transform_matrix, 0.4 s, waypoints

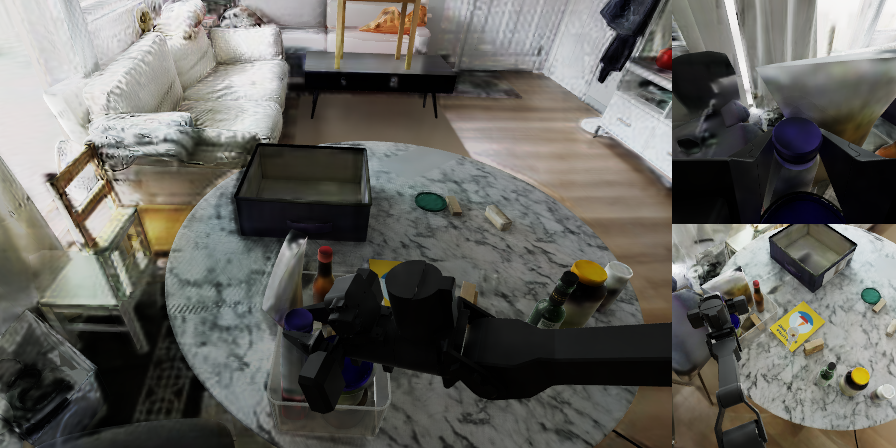R 557 286 180, 84 44 -31, 46 -89 0, 33. Camera 289 462 608, 59 -51 -62, -63 -77 4
matrix: 0.279 0.459 0.844 0.557 0.145 -0.889 0.435 0.286 0.949 0.001 -0.315 0.180; gripper: 0.033

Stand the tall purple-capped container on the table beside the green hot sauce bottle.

matrix: 0.260 0.447 0.856 0.550 0.136 -0.894 0.426 0.277 0.956 0.006 -0.294 0.322; gripper: 0.021
